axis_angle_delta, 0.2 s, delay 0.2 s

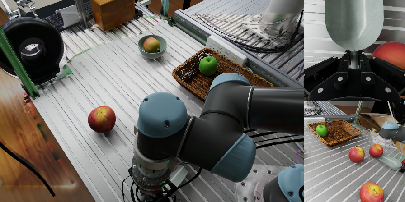R 256 289 42, -1 11 -99, -100 -7 0, 17. Camera 121 391 712, 46 -39 -80, -64 -77 1

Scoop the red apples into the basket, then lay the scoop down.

position: 1.3 -3.6 0.0; rotation: 0.89 -0.44 0.08 0.5; gripper: 0.0
